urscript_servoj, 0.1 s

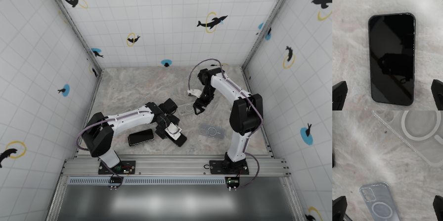R joints 19 112 94 -80 -13 -37, 312 -170 108, -18 16 -97, 79 -56 -24, 92. L joints -52 98 67 -45 15 82, 189 2 73, -5 -35 -94, -72 67 -21, 92. Camera -120 2 852, 49 3 -87, 0 -100 -4
servoj([0.3233, 1.9483, 1.6444, -1.4002, -0.2251, -0.6521]) # right
rq_move(3) # right
servoj([-0.9031, 1.7034, 1.1688, -0.7845, 0.2686, 1.4386]) # left
rq_move(3) # left

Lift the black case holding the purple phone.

rq_move(1) # right
servoj([-0.9225, 1.8612, 1.3625, -1.0504, 0.1583, 1.4003]) # left
rq_move(0) # left
